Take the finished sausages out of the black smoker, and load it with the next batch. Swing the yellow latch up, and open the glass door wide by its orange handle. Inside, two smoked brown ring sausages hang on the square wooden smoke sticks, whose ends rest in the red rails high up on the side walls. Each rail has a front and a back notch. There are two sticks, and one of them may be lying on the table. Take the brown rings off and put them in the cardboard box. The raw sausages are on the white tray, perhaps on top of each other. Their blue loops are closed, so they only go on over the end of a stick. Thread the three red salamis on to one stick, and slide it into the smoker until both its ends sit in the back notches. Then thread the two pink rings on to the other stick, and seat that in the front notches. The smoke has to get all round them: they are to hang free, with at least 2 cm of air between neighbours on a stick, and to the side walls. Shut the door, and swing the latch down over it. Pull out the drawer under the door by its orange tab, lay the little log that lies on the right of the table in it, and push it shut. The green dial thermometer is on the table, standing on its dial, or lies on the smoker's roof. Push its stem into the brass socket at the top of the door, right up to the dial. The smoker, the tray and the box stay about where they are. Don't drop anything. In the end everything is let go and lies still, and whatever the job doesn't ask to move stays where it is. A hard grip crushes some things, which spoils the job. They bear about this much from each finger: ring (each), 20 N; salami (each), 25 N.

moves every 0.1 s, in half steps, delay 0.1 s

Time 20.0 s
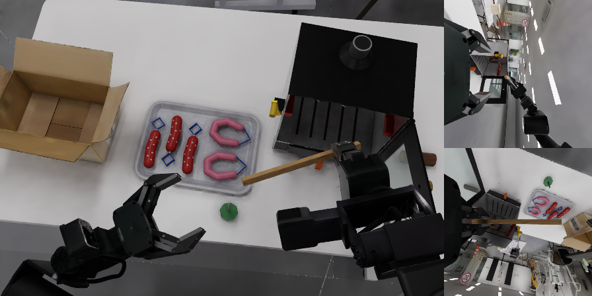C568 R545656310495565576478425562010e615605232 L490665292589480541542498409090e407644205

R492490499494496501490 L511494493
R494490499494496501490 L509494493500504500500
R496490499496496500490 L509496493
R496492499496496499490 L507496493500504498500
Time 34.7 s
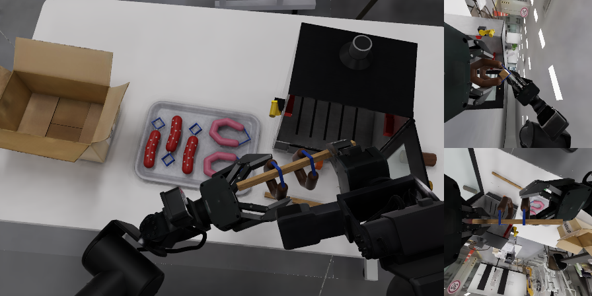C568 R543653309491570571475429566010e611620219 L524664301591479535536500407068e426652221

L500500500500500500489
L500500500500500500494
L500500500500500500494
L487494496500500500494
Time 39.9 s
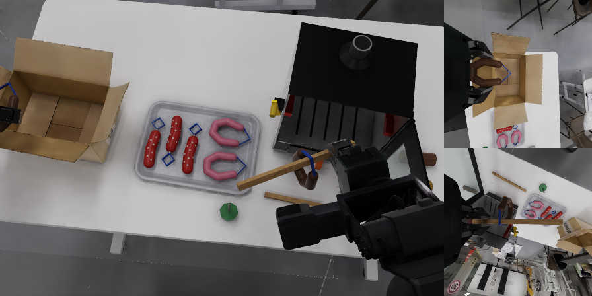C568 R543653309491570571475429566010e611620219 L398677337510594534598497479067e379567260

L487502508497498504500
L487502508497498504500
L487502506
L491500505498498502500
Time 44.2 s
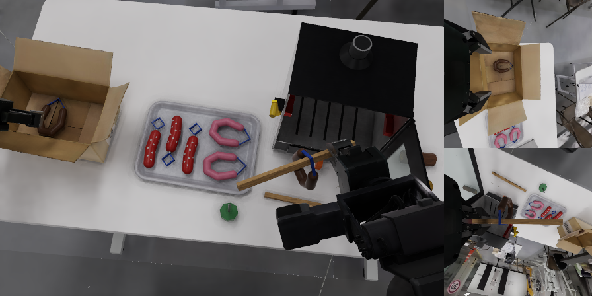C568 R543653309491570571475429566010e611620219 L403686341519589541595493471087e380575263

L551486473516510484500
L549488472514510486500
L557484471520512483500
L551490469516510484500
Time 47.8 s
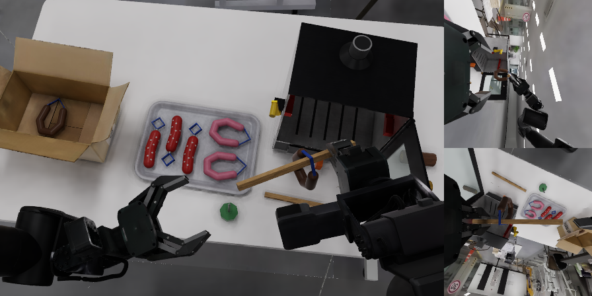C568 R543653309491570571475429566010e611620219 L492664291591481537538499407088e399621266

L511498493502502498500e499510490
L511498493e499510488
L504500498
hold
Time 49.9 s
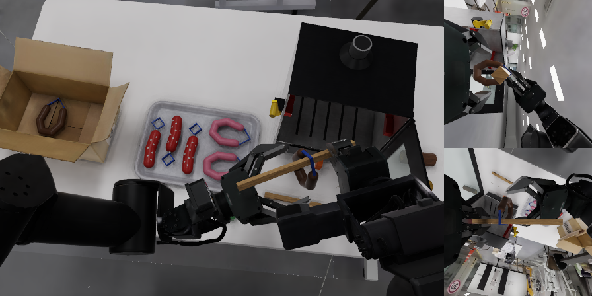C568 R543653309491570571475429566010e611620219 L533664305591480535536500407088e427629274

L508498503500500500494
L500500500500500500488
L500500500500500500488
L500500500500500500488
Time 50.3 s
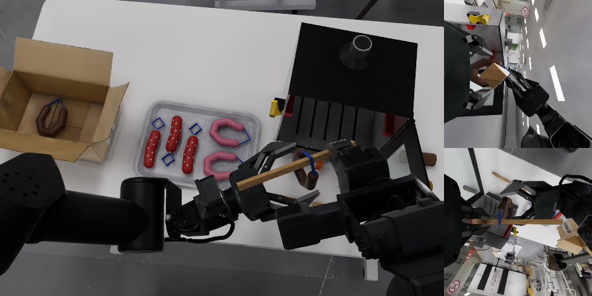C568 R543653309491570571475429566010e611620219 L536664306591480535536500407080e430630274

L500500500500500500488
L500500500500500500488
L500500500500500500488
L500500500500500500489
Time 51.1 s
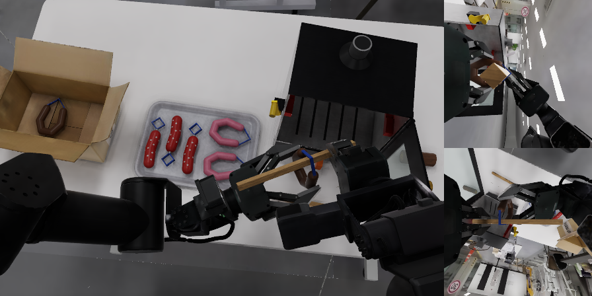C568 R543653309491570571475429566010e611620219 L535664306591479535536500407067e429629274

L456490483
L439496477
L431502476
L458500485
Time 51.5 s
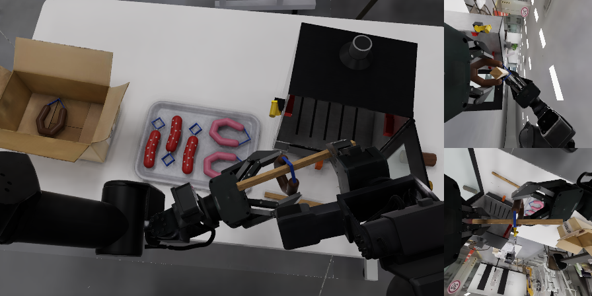C568 R543653309491570571475429566010e611620219 L526662302591479535536500407067e421627274

L456502485
L443500477
L430504474
L458502483
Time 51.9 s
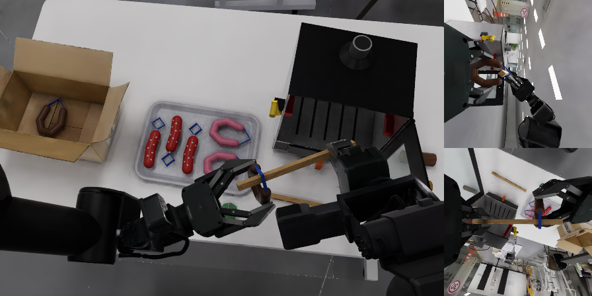C568 R543653309491570571475429566010e611620219 L515662298591479535536500407067e413625272

L458502485496498500500
L443498477496498502500
L430504472495496505500
L458502485
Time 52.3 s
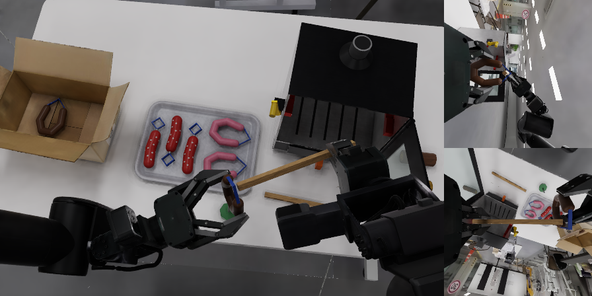C568 R543653309491570571475429566010e611620219 L505662294591481537537499407067e404622269

L458504499487492510500
L441504509478486517500
L430506523476482521500
L435506532476482521500
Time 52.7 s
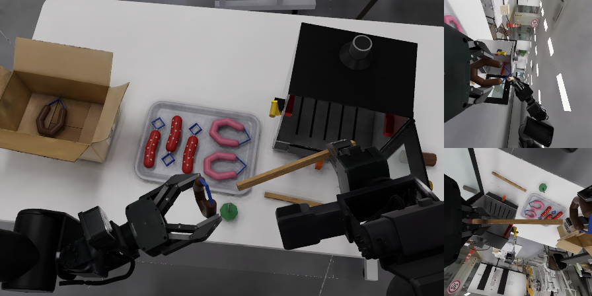C568 R543653309491570571475429566010e611620219 L494664294589495545545492411067e394615266

L461500523487490512500
L461498523487490512500
L447506531480486517500
L459500523487490512500
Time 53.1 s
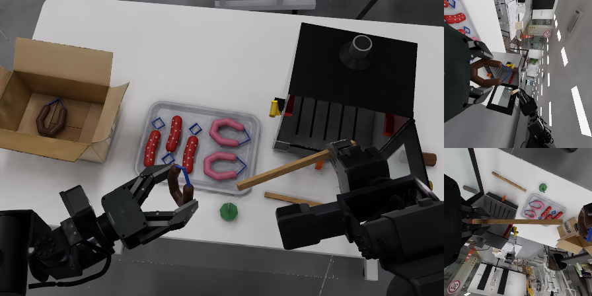C568 R543653309491570571475429566010e611620219 L483666300584512553555486418067e385605262

L461498525487490512500
L448506533480486517500
L459498525487488512500
L461496527487488512500
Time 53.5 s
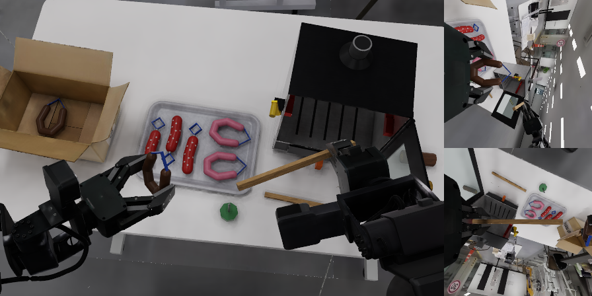C568 R543653309491570571475429566010e611620219 L475668305577527557562482424067e379597257

L448504533480486517500
L461494527489490511500
L461492529489488511500
L448504533480486517500
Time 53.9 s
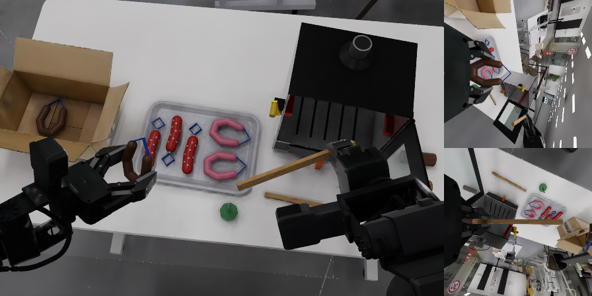C568 R543653309491570571475429566010e611620219 L465669310568542560571480433067e373591249

L462492531489490511500
L462490533489488511500
L448504535480484517500
L464492531489490511500
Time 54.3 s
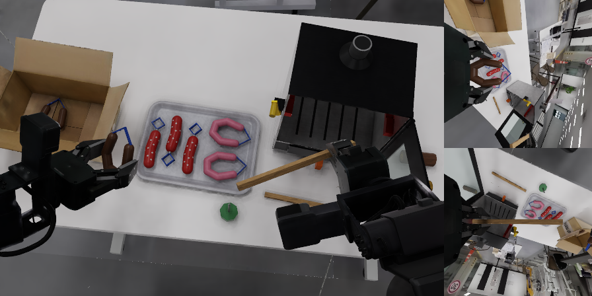C568 R543653309491570571475429566010e611620219 L455672315556558559580480443067e370587243

L464490533491490511500
L446504535482486516500
L460496533489490511500
L460494535489490511500
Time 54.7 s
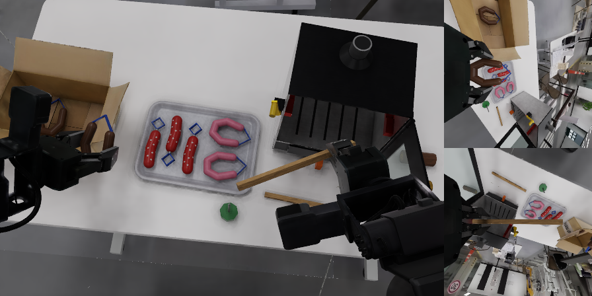C568 R543653309491570571475429566010e611620219 L446673320545570555586482452067e370586242

L444506535480486519500
L462496535490490513500
L462494535489490511500
L444506533480486519500
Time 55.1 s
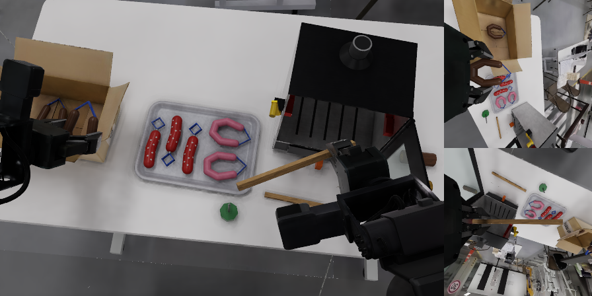C568 R543653309491570571475429566010e611620219 L437674325534580550591485462067e371584245

L460496533490490513500
L467496530491490511500
L457504526484488514500
L460500531488490514500
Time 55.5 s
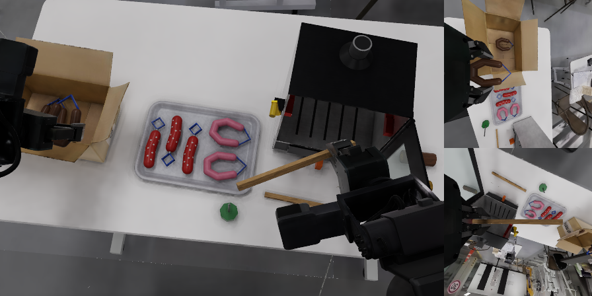C568 R543653309491570571475429566010e611620219 L428675330521589542595491472067e373583251

L479496523495494507500
L482498516495496505500
L478500515493496507500
L478498519495494507500
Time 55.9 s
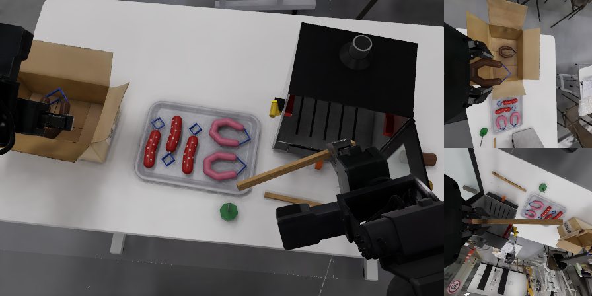C568 R543653309491570571475429566010e611620219 L422676334513592536597495477067e376581256

L484500514495496507500
L485500512495496505500
L487498512497496504500
L487498512497496504500
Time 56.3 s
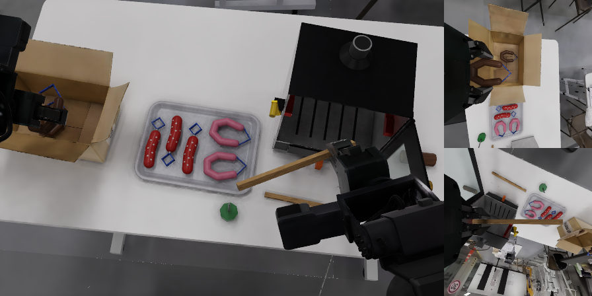C568 R543653309491570571475429566010e611620219 L419676336508594533598498480067e377580259

L489498509497498504500
L489498509498498502500
L495498507e505490509
Le505490507
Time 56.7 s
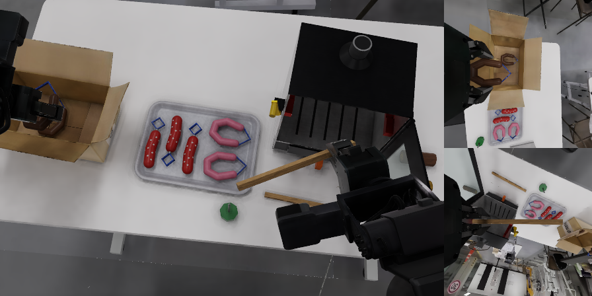C568 R543653309491570571475429566010e611620219 L417676337506595531598500482067e379580261

L499496504
hold
hold
hold
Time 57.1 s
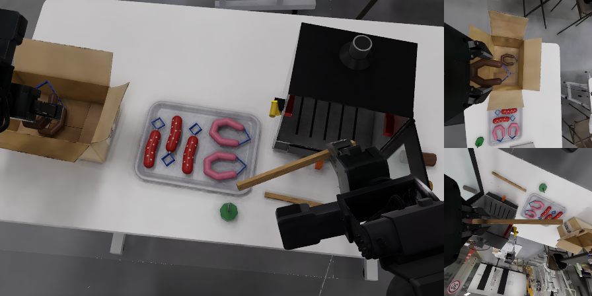C568 R543653309491570571475429566010e611620219 L416676337506595531598500482067e379579262

L503528510
L504558520
L500570512496502502500
L498572512
L498572516
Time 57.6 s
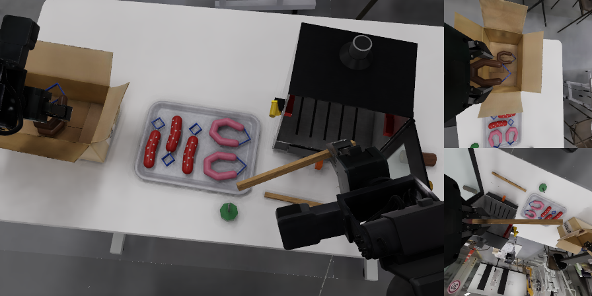C568 R543653309491570571475429566010e611620219 L418686341507595531598499482067e384581268

L500570512
L500570512
L500572516
L500570512
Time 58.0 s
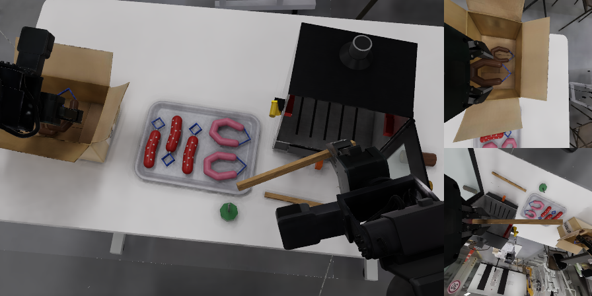C568 R543653309491570571475429566010e611620219 L418697345507595531598499481067e390586274

L501572512
L502574514
L501566510
L499556508
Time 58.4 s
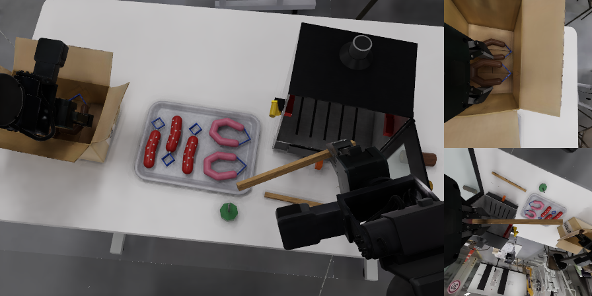C568 R543653309491570571475429566010e611620219 L419712350506595531598499481067e400596280

L499550510
L500530504500502502514
L500512498500502502512
L498502498500500500508
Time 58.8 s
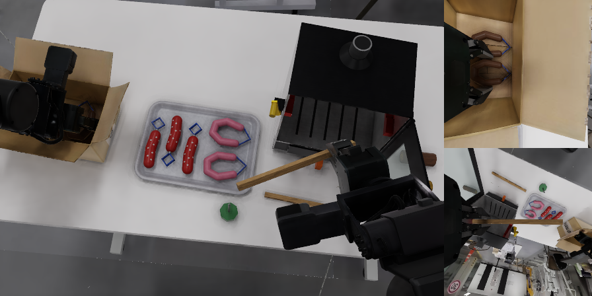C568 R543653309491570571475429566010e611620219 L419720352506595531598500481069e407602282

hold
hold
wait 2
L496458486
L495414472
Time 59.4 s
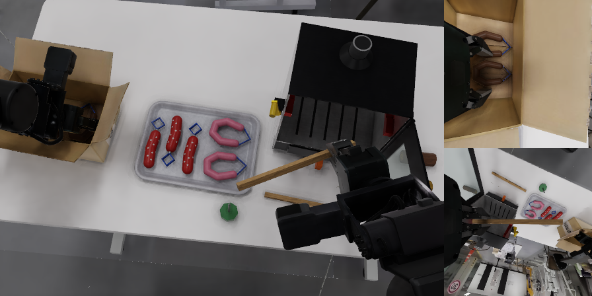C568 R543653309491570571475429566010e611620219 L419719350506595530598500481078e405600281

L495388474504502498494
L497386474506506497494
L501388472511514495488
L507388473517520492488
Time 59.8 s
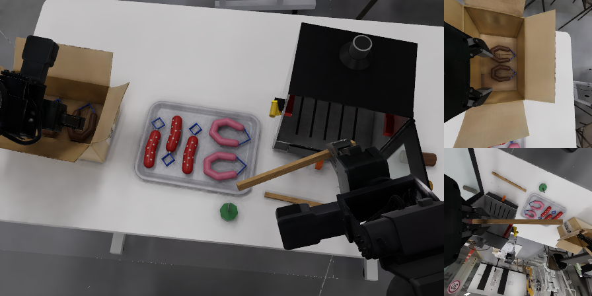C568 R543653309491570571475429566010e611620219 L417702344506595531598501479073e391588275

L538410465519524490488
L570430465521526489488
L578454466517522492488
L571470473513518492488
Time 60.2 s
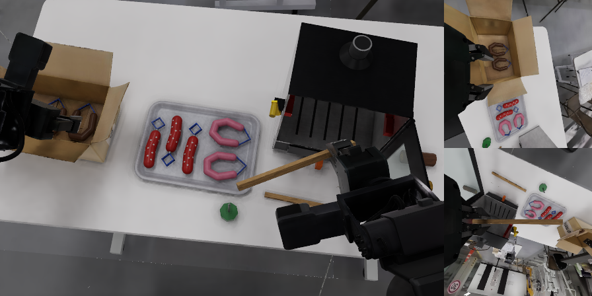C568 R543653309491570571475429566010e611620219 L426683337519588543592499460055e378582260

L564480476511516495491
L540488483508510497495
L532492484504506498500
L532492486504506498500
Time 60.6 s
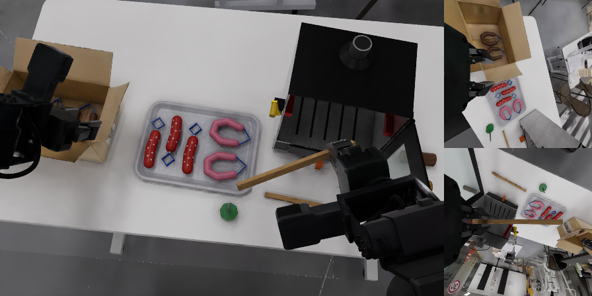C568 R543653309491570571475429566010e611620219 L437678333526584547588500452045e377582258

L532492486504506498500
L525494489502504500500
L521496489502504500500
L519496492
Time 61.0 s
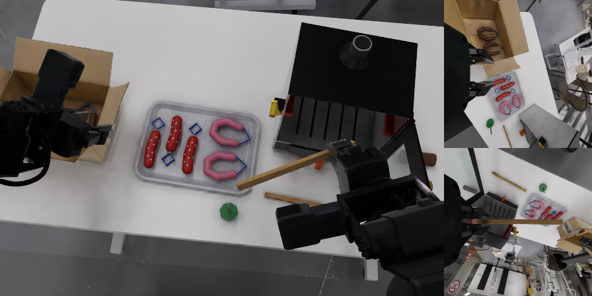C568 R543653309491570571475429566010e611620219 L443677331528583548586500449044e377582258

L517496494502504498500
L517496494
L515496494
L515496494502502500500
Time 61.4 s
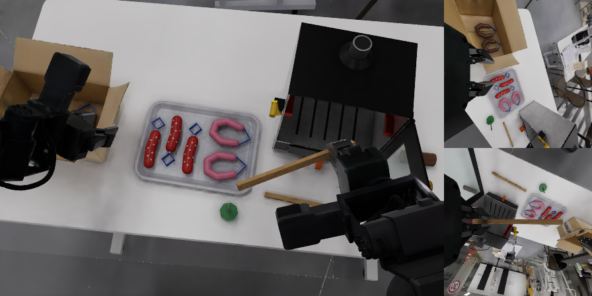C568 R543653309491570571475429566010e611620219 L445676330530582548585500447044e377582258

L512496497
L506498497
hold
hold
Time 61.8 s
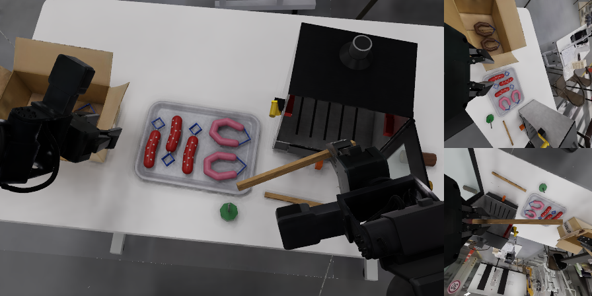C568 R543653309491570571475429566010e611620219 L447676329530582549585500447044e377582258

L526514501492494503500
L552530500485486506500
L557532501485488506500
L556534499485488506495
L559536501483484508495
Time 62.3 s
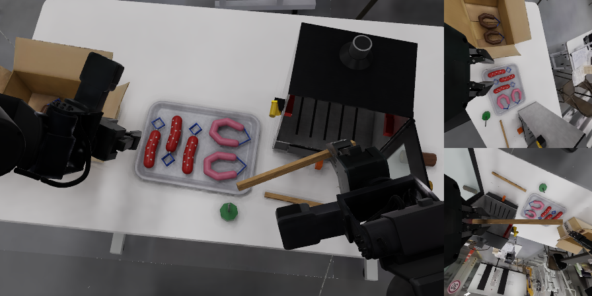C568 R543653309491570571475429566010e611620219 L456681329523587543590498456044e386583270

L557532501485486506500
L557534501487486506492
L559538501485484506494
L556532499485488506500
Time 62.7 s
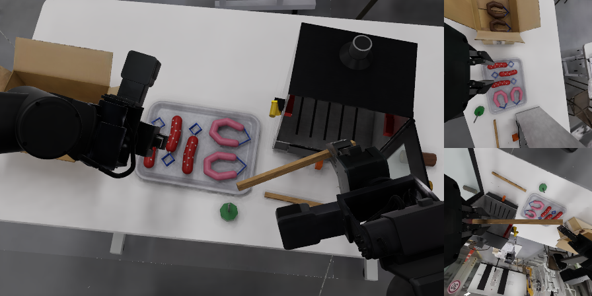C568 R543653309491570571475429566010e611620219 L467688329514593534595498468036e399586281

L553534501485486506500
L553538501485484506500
L549536502487486506500
L527536505490492503500
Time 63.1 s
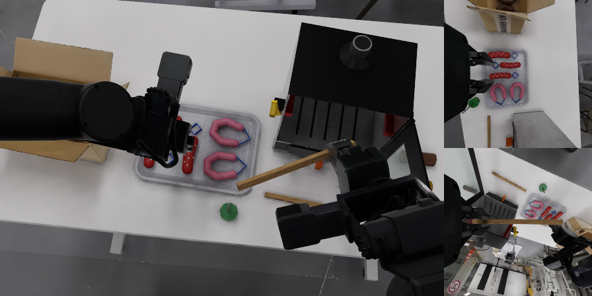C568 R543653309491570571475429566010e611620219 L478695329506597524598499479035e412590288

L509536507494496503500
L500534504496496502500
L502528502
L498522500496498502500
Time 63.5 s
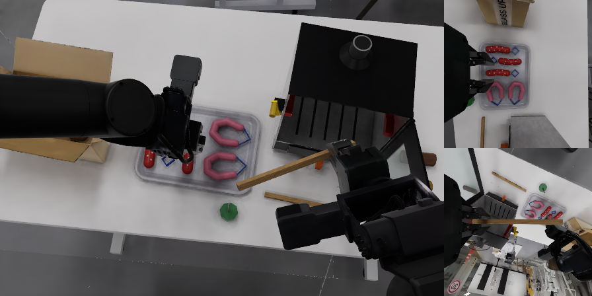C568 R543653309491570571475429566010e611620219 L481702330504598521598499482035e419594290

L498518502
L500516502
L498518500498498500500
L498518500
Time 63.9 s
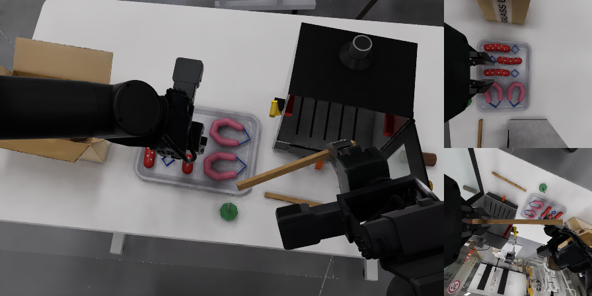C568 R543653309491570571475429566010e611620219 L481705331504598520599500483035e422596290

L498514500
L498508498
L498504498
hold
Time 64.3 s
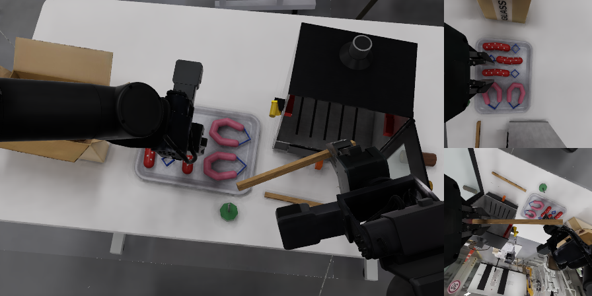C568 R543653309491570571475429566010e611620219 L481707331504598519599500484035e424598290

hold
L499530506496500502500
L500560512494500503500
L501558508494500503500
L499550504
L499548506
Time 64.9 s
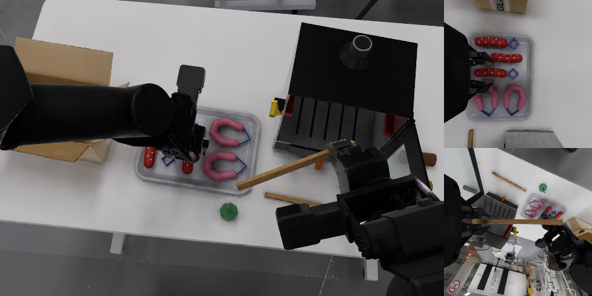C568 R543653309491570571475429566010e611620219 L481715333503599516599500484035e429602290

L498532500498502500494
L498512496498502500494
L498502502500500502488
L498500502500500502488
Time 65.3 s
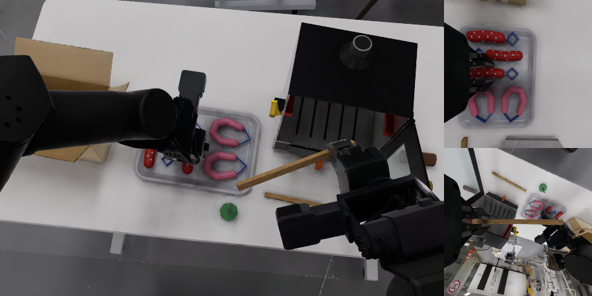C568 R543653309491570571475429566010e611620219 L481721333503599515599500483028e434606289

L500500498500500500488
L498500498500500500489
L498500498500500500494
L500500500500500500494
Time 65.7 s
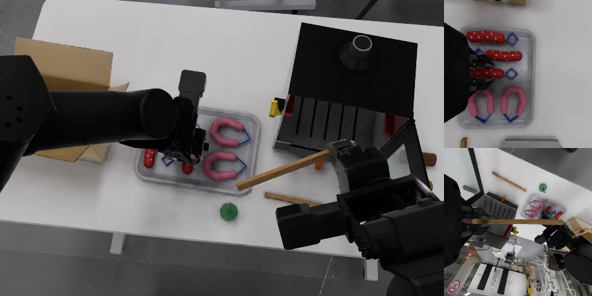C568 R543653309491570571475429566010e611620219 L481721333503599516599500483025e433606289

L500458496503502496494
L499414494509506493504
L504414498520512483500
L509436493525516477500
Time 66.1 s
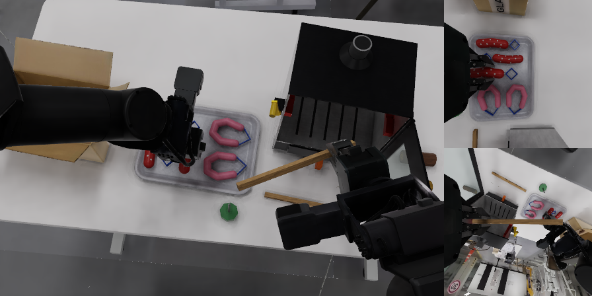C568 R543653309491570571475429566010e611620219 L481712332507598520598498479025e425601289

L504458471523516477500
L506462465523516477500
L507464459523516477500
L505466459523516477500
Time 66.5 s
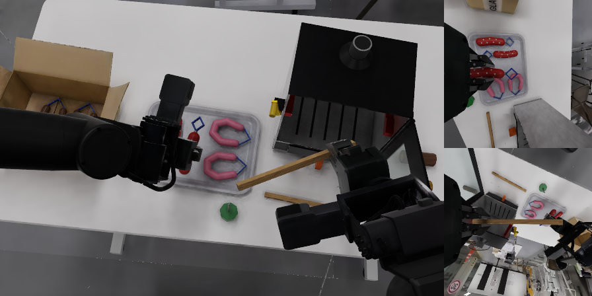C568 R543653309491570571475429566010e611620219 L483702327526589536593487465025e409597285

L505468457523516477500
L505470457523516477500
L505470457521516477500
L503470457521516477500
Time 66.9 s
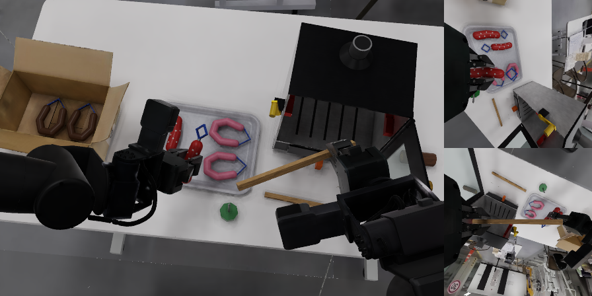C568 R543653309491570571475429566010e611620219 L485694320546575547584480450025e398598278

L503470457523516477500
L501472458524514479500
L501472458522514479500
L503472457521516477500
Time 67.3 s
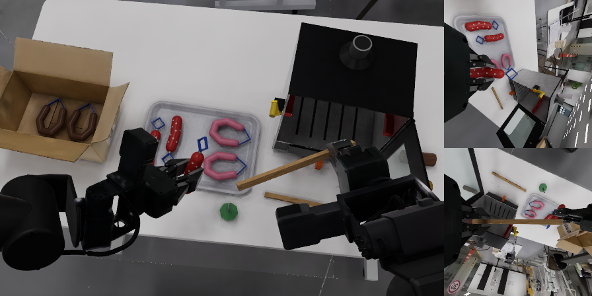C568 R543653309491570571475429566010e611620219 L486687312564556553573478436025e391600271

L503472459523516477500
L501474462524516479500
L501474462524516479500
L499472462524516479500
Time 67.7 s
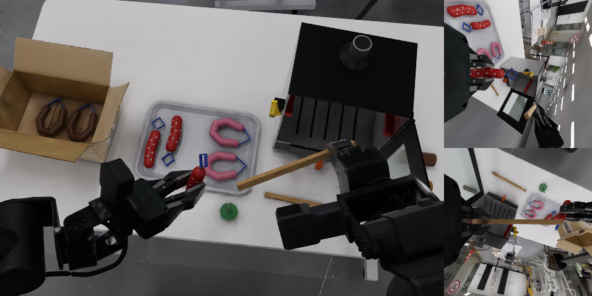C568 R543653309491570571475429566010e611620219 L488679303579534552560479422025e389605266

L503472461524516479500
L505470463523516477500
L505470463523516477500
L505472463526516479500
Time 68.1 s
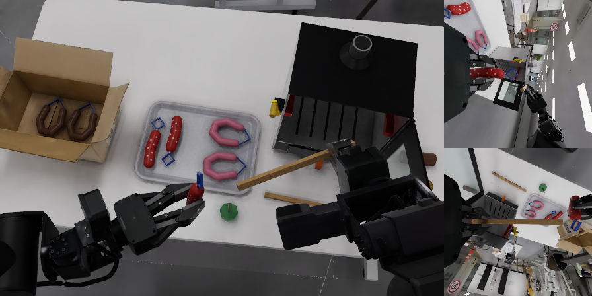C568 R543653309491570571475429566010e611620219 L489672295589511545546486412025e390611264

L513476472526516479500
L518478482523516477500
L526488497516510484500
L529498508509504493500
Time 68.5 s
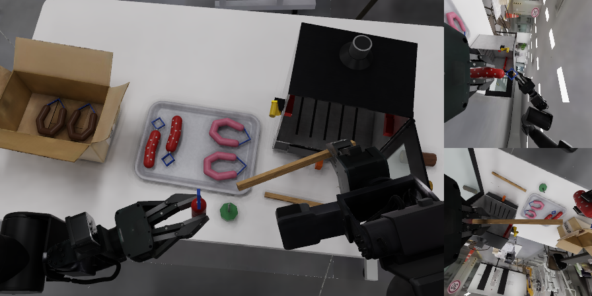C568 R543653309491570571475429566010e611620219 L492667290593490534534496406025e395618264

L528496511505504495500
L521496509503502496500
L517496508503502496500
L515496508
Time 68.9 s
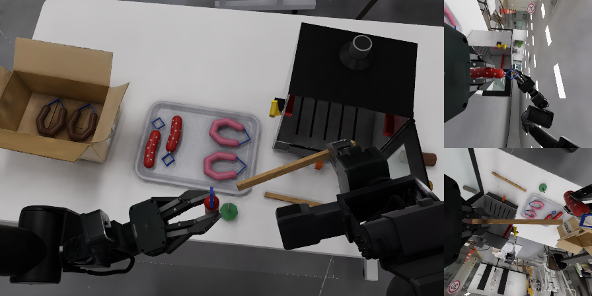C568 R543653309491570571475429566010e611620219 L497668291594486531531498405025e400621266

L515496508503502496500
L515496506503502496500
L515496506
L509496505502500498500
